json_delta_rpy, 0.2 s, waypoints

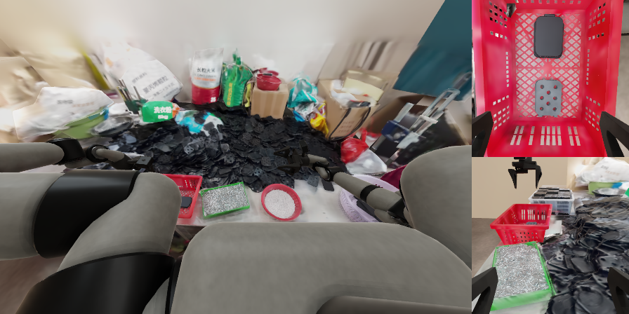R 489 -139 218, 0 100 0, 100 0 0, 90. L 382 435 211, -1 -34 -94, -100 5 -1, 89. Base. Camera 64 58 678, 70 0 -72, 0 -100 0

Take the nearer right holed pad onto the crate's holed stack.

{"right": {"position": {"x": 0.0, "y": 0.1, "z": -0.1}, "rotation": {"roll": 0.0, "pitch": 0.1, "yaw": 0.1}, "grip": 1.00}, "left": {"position": {"x": -0.8, "y": 1.4, "z": 0.7}, "rotation": {"roll": 0.3, "pitch": 0.1, "yaw": 0.0}, "grip": 1.00}}
